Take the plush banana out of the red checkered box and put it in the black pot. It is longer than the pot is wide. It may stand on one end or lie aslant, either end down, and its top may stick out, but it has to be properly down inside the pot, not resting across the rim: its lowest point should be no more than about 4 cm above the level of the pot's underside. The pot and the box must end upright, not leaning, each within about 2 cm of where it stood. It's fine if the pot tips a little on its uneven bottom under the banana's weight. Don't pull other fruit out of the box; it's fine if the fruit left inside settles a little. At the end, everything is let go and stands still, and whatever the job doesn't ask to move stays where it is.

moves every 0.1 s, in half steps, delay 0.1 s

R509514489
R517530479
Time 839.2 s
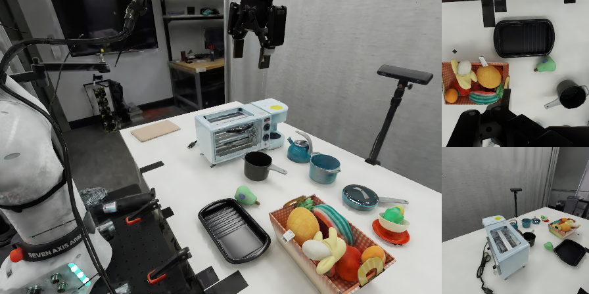C529 R511523380492599506452491587088e406454329

R530550464502498500500
R541566451
R545572445502496498500
R545576443
R545576445502496496500
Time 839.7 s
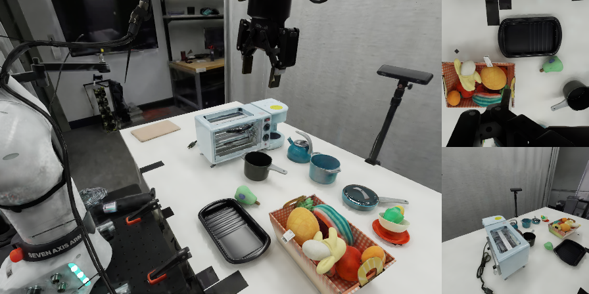C529 R517532374491599507452489587088e409454330

R545576445504494496500
R532554460502496496500
R532554460504496496500
R534556460504496496500
R539566454506494496500
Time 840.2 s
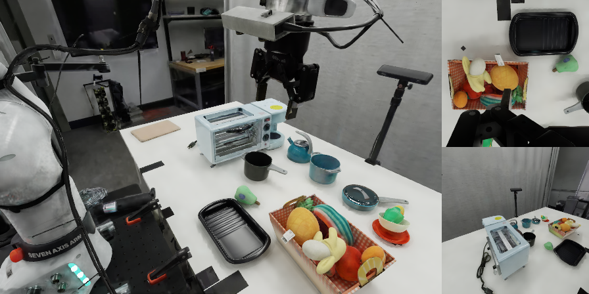C529 R523544365493599508451489586088e414454331

R530552464504496498500
R532556466506496498500
R534558468508496498500
R540568462510494495500
R530552468508496498500
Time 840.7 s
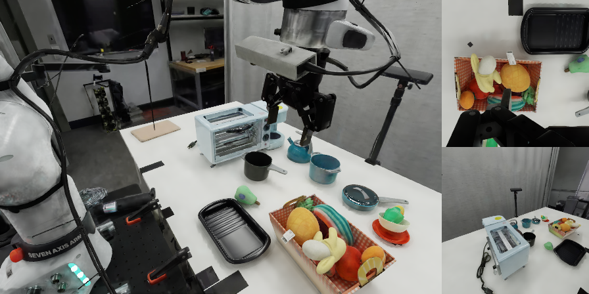C529 R529555358494599510449488585088e419454333

R532558466508496498500
R534560468508496496500
R540570464508494496500
R530554470506496498500
R532560468508496498500
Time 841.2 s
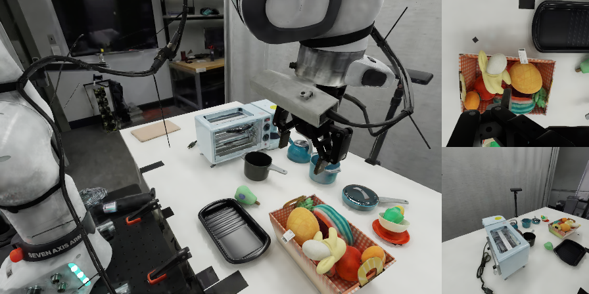C529 R535566351495599513446486583088e427455335

R536562468510494495500
R544570461510494493500
R534554468508494496500
R536560468506494496500
R540562470508494496500
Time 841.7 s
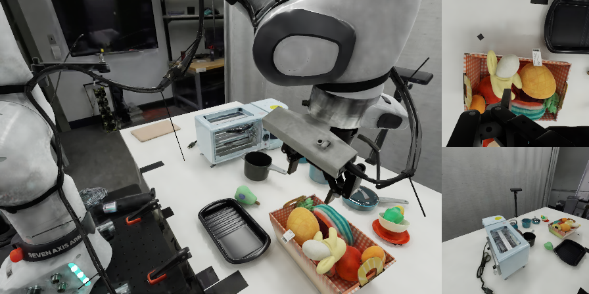C529 R539578345495598517444484581088e436457338

R548572467510494493500
R542554471508494496500
R542562469506494496500
R544566473508492494500
R546574473510492493500
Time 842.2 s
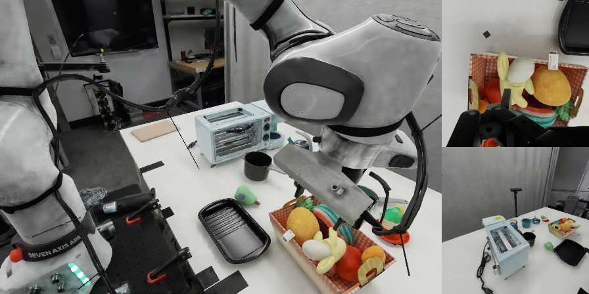C529 R543589340496598521441481579088e446461341

R539560478508494496500
R535558484506494496500
R533550490506494494500
R532546496506496494500
R528540496506496494500
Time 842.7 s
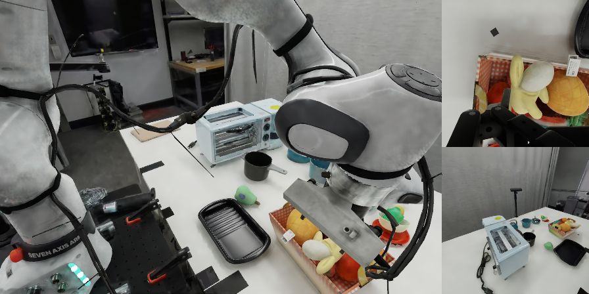C529 R546601336497597524438479576088e455467342

R526534494506496496500
R526526496506498496500
R524522497504498496500
R522520499504498496500
R520518501504498496500
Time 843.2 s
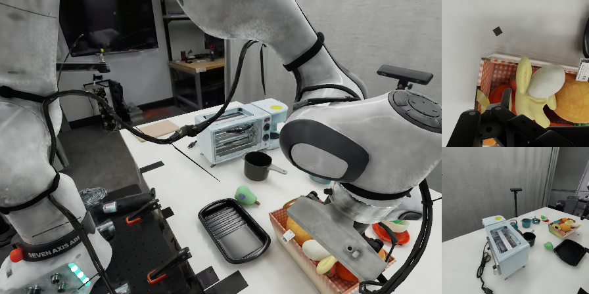C529 R548607336497597526437478574088e460470343

R518518503504500496500
R518516501
R518510501
R518506501
R518502501
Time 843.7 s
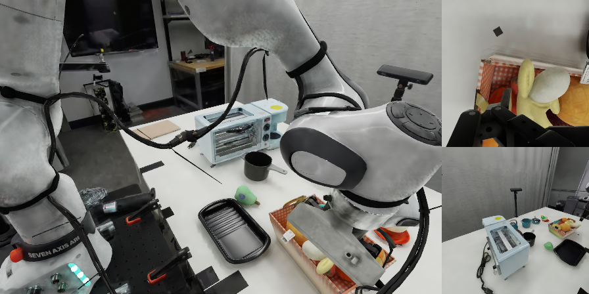C529 R548610336497597526437478574088e462471343

R518500501502500494500
R516498499502500494500
R514498499
R512498499
R508500500
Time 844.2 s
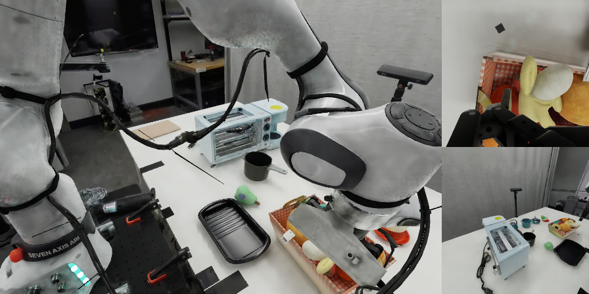C529 R549610336499596526436479574088e462472343

R506500500
hold
hold
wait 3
R496516506
R495534512
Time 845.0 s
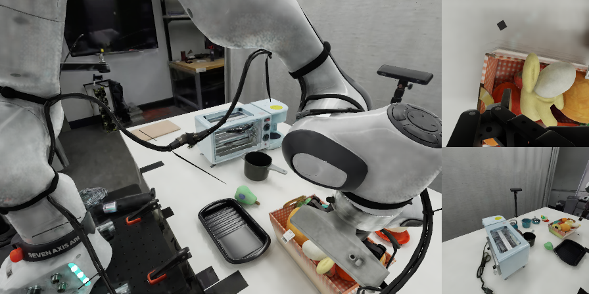C529 R551610336500596527436479574088e463472343

R493552516
R491560517
R491556515
R494542508
R498530506
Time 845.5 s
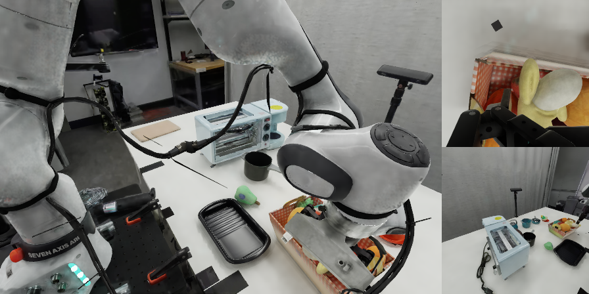C529 R549619339499596527436479574088e466476344

R502522504
R502518504
R502518504
R502516504
R502518504
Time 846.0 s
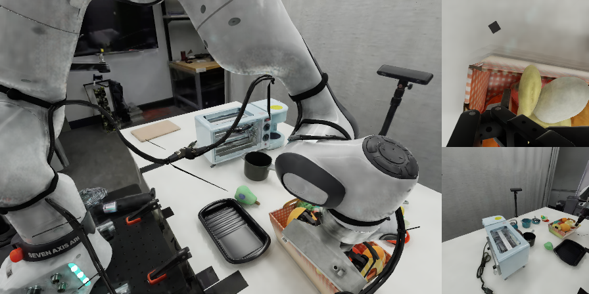C529 R549624340499596527436479574088e469478345

R502518504
R502514502
R502508502
hold
hold
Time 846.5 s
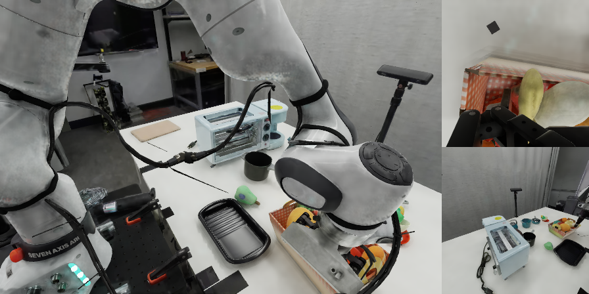C529 R549626341499596527436479574088e470480345

hold
R500498498502500500460
R500500500502500500460
R498500500502500500460
R498500500500500502460
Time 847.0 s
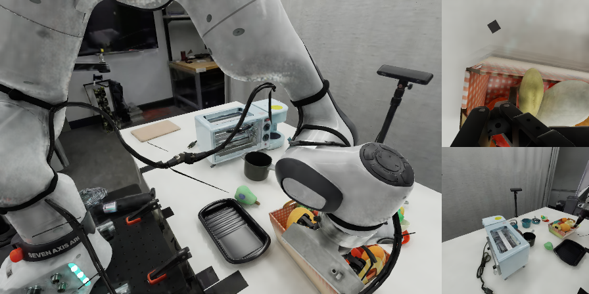C529 R550626341500596527436479574072e470480345

R496500502500500502460
R496500502500500502460
R496500502500500502460
R496500502
R496500502
R496500502
R496500502
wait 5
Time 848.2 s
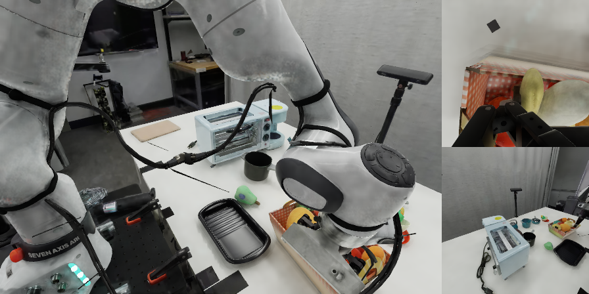C529 R550626341499596528436478574068e470480345

hold
R498478498
R498456498
R498414506498508504490
R497374516496518504490
R496358532496530508490
R489360549495540510490
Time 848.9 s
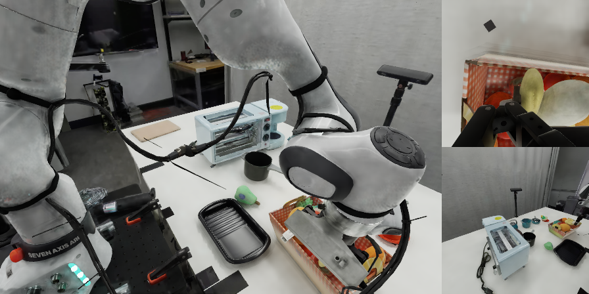C529 R550618342497596526441477578068e467476346

R478382563495548514490
R470404570493550516490
R468426576493550516490
R471438578493548514490
R475454558495538510490
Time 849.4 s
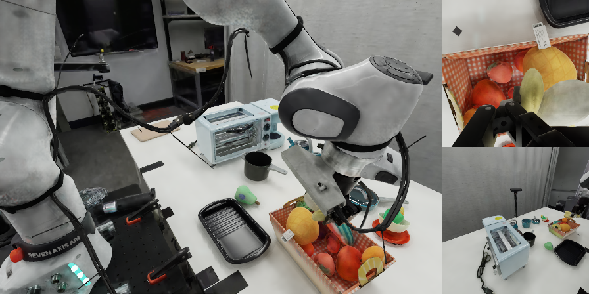C529 R550600356495597524469476592068e456468349

R475458558495536510490
R476460562495538510490
R477464557495534510490
R480464567495532510490
R482466573495534510490
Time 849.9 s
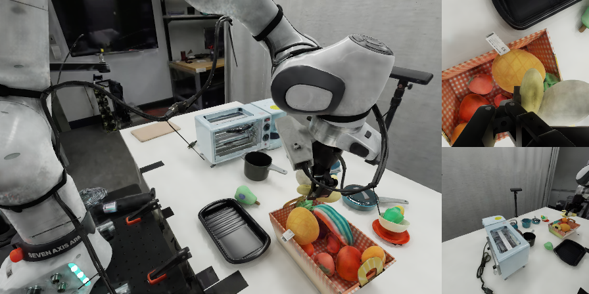C529 R546595369492597522494478597068e452466352

R486466573496534508490
R489468579496534508490
R489470583497534510490
R489472589495534510490
R496476562496524506490
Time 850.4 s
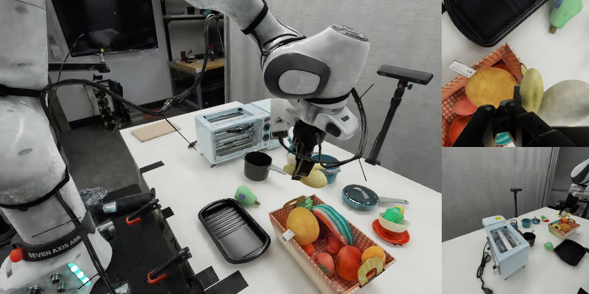C529 R543592385489597521517481597068e449466355

R496482564496522506490
R496486568496524508490
R497490580494528508490
R502492568496522506490
R502498574494522506490
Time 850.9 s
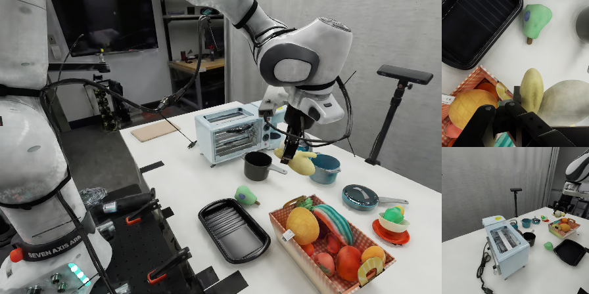C529 R540589399487597521533484593068e448466359

R503500578494524508490
R501500588496528508490
R504500574496522506490
R503502580498522506490
R503504584498524508490
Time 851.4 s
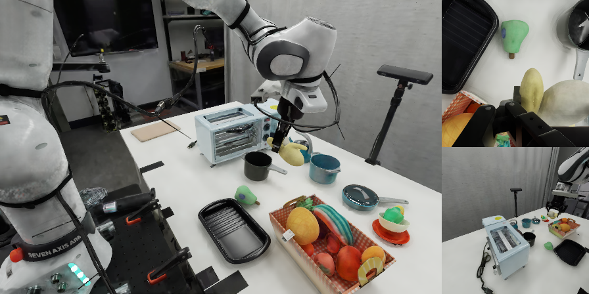C529 R538589413485597520547489587068e449468364

R502504594499526510490
R503504582500522508490
R503506586500522508490
R501510590500524508490
R502510598500526508490
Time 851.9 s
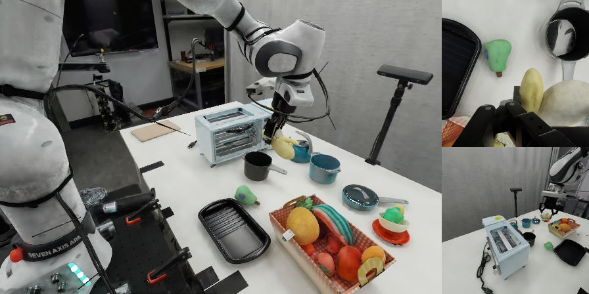C529 R536590427483597519559494580068e450472370

R503508584502520506490
R503510580502518506490
R504510572502518506490
R506508566502516506490
R506506560502514506490
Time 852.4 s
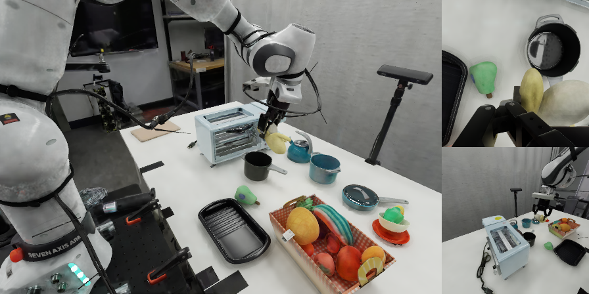C529 R535593440482597519569498573068e451476376

R505504554504512506490
R505504546504510504490
R506502540504510504490
R504502536504508504490
R504502534504508504490
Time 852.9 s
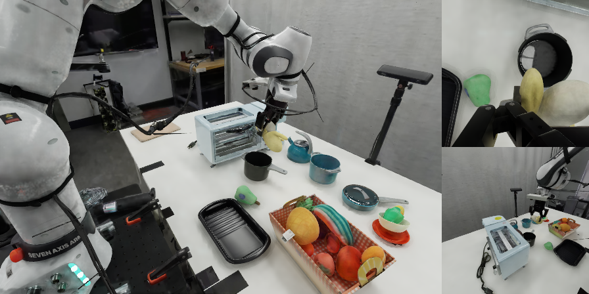C529 R534594446482596520573500568068e453479379

R504502534504506504490
R504502534504506504490
R504500530504506502490
R503498524504504502490
R503496520506504502490
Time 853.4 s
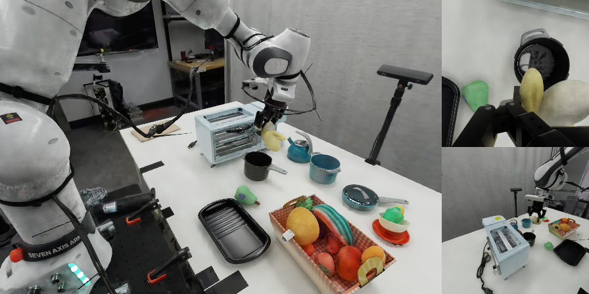C529 R534595450481596520575501566068e453481381

R505496516506502502490
R505496516506502502490
R505496514
R505496512
R504498506
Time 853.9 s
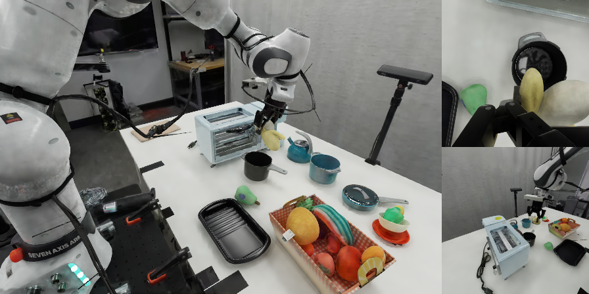C529 R534595451481596521576501565068e453482381

R504500502
hold
hold
hold
hold
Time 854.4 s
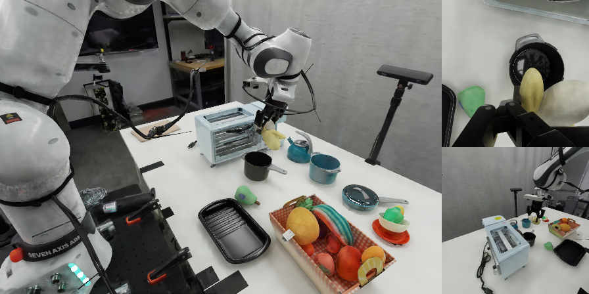C529 R535595452481596522576500565068e454482381

hold
hold
hold
R491502511506500506490
R485504521513500511490
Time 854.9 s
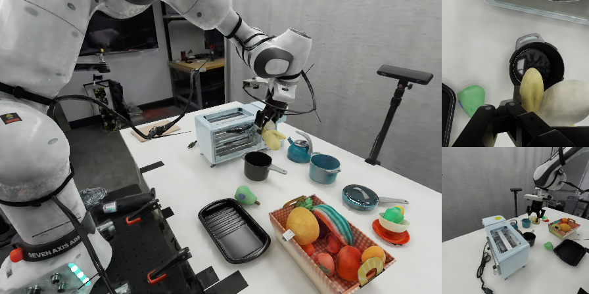C529 R535595452480595523576500565068e454482381

R482510527523500519490
R482514527530500526490
R487520523536500530490
R491524519538500532490
R495528516538500532490
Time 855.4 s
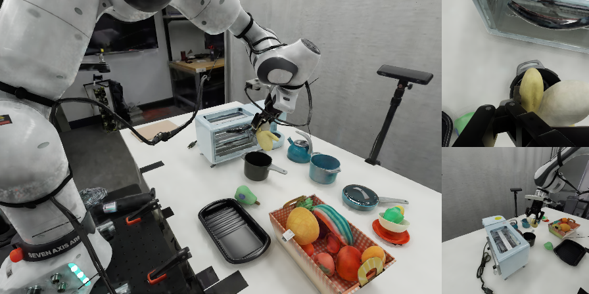C529 R530596457467586538576500565068e459485379

R495530516538500534490
R497534516536500532490
R499538516536500532490
R499544514532500528490
R501548512530500526490
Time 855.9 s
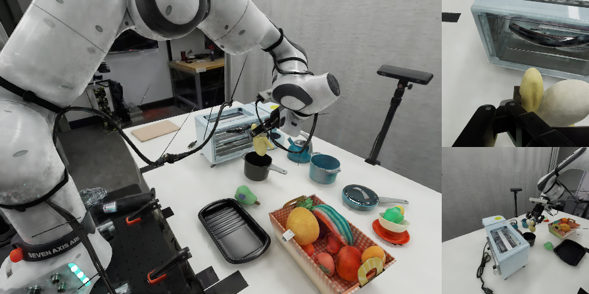C529 R529601459450565558576499565068e470494374

R501556510519500519490
R501560510509500512490
R501562510
R499560510
R496560508
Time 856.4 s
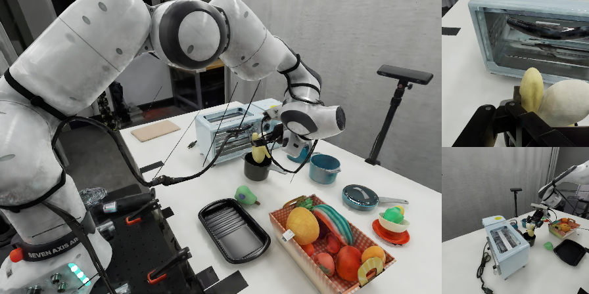C529 R529610460445552565576499565068e478505373

R498558504
R500550502
R502546502
R504542502
R504540502
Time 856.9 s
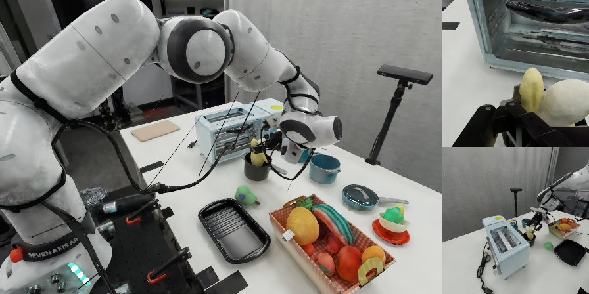C529 R528617460443551565575499566068e479511374

R504538502
R502534500
R502534500
R502534500496504498490
R504534500496504498490
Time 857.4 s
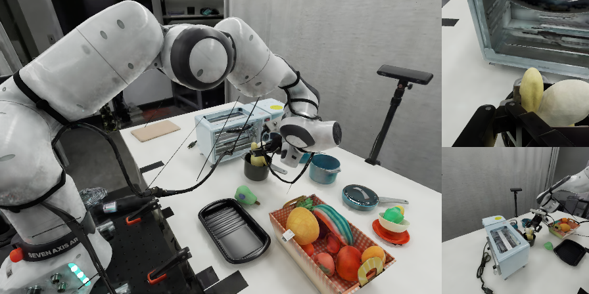C529 R528620460443551565575499566068e480514374

R504530500494504498490
R504524500494502498490
R502520502494502498490
R502518502494502498490
R500518500494502498490
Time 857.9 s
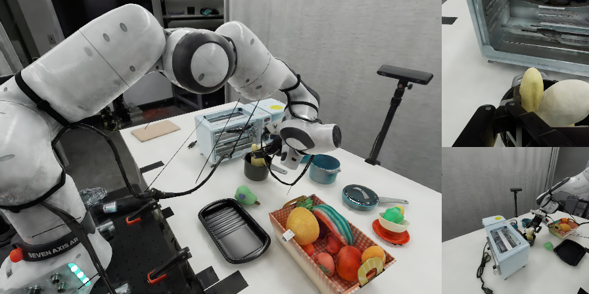C529 R528622461443551565575499566068e481516374

R500518498494502498490
R498514498494502498490
R498508498
R496504498
R496500498
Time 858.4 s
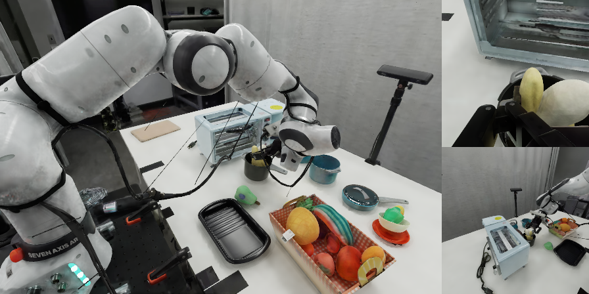C529 R529624461445552565576499565068e481516374

R496500496
R496500494
R498498494
R498498492
R498498494
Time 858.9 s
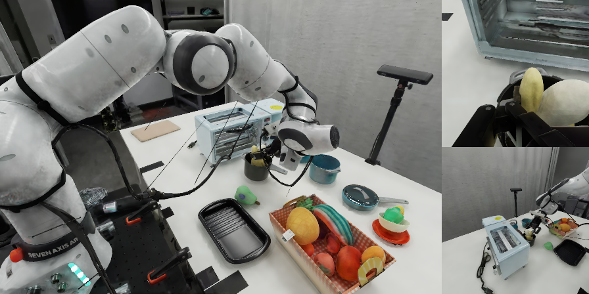C529 R529624461445552565576500565068e481516375

R498498494
R498496496
R496496498
R496496498
R496496498
R498496498
hold
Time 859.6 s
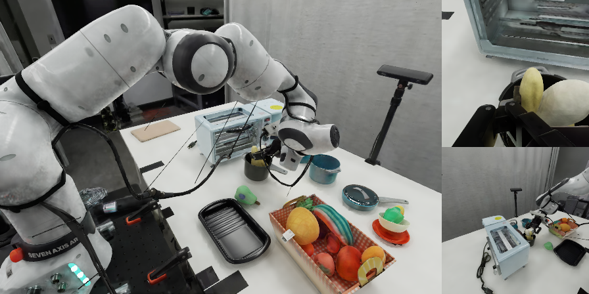C529 R529624461445553564576500565068e480516375

hold
hold
hold
hold
R500500500500500500521
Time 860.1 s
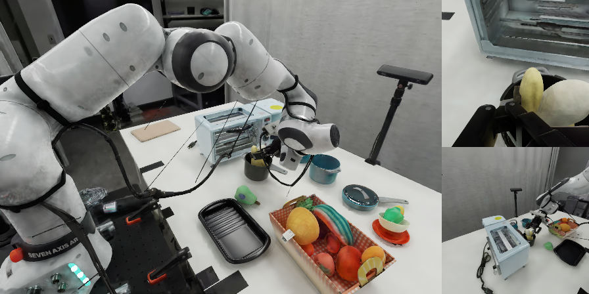C529 R528624460445553564576500565068e480515375

R500500500500500502521
R500500500500500502521
R500500500500500502514
R506482494500500500505
R511462487
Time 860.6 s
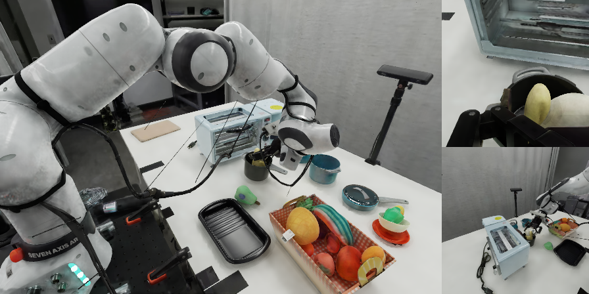C529 R528624460445553564576500565088e480514375

R519432477492500492500
R522408469481500485500
R520400467471500476500
R512402473462500468500
R505410480462500466500
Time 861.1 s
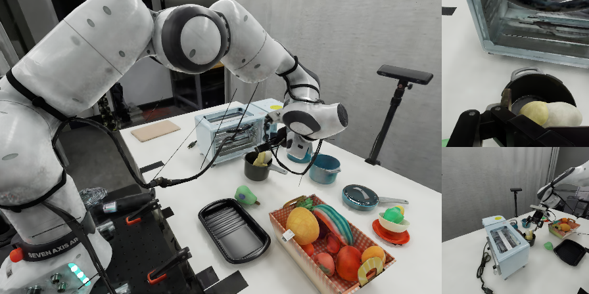C529 R534613456449563559576500565088e477505374

R497418484462500468500
R495436484471502476500
R495450484479502481500
R497474486487502489500
R499494488494502494500
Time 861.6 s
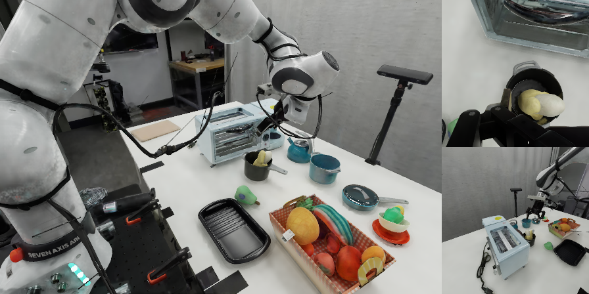C529 R535597454462581544575500566088e465489377

R500506492
R500510496
R500508500
R502504504
R502502506
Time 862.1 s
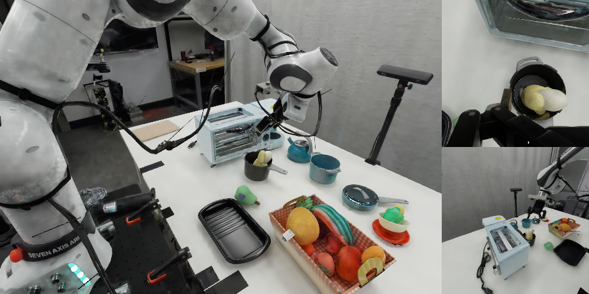C529 R535597452463583542576501565088e464487376

R500502504
hold
hold
hold
hold
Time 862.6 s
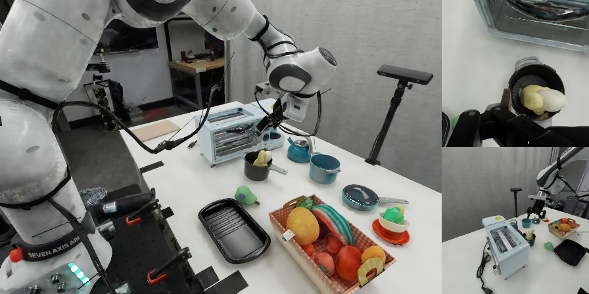C529 R535597453463583542576500565088e463487377

hold
hold
hold
hold
hold
